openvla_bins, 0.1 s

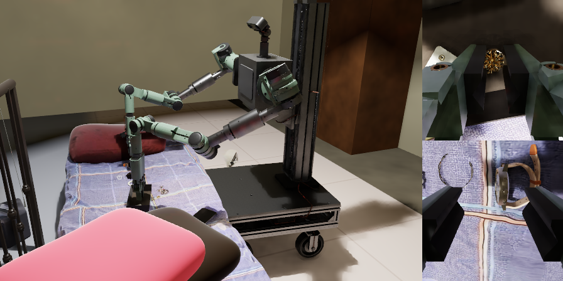R -425 63 1977, 0 98 18, -35 -17 92, 45. L -323 250 1689, 0 94 34, 13 -34 93, 12. Base. Camera 858, 0 -94 -34

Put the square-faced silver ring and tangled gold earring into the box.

128 128 128 128 128 128 156 129 131 129 128 128 128 33 128 128 128
